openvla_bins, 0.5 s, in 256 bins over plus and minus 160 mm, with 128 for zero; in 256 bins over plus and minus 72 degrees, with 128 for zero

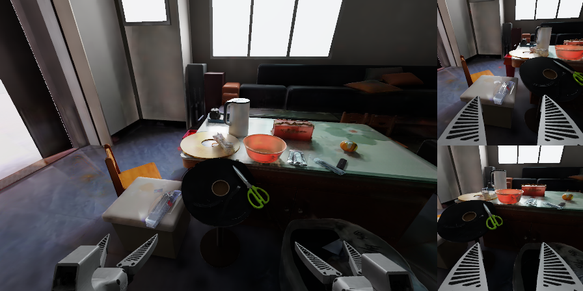R 277 274 475, -1 -9 100, 100 -2 1, 119. L -236 255 480, 0 -12 99, 100 0 0, 119. Base. Camera 530, 0 -89 -46

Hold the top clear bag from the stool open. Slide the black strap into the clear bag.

128 128 128 128 128 128 253 128 128 128 128 128 128 252 147 131 128
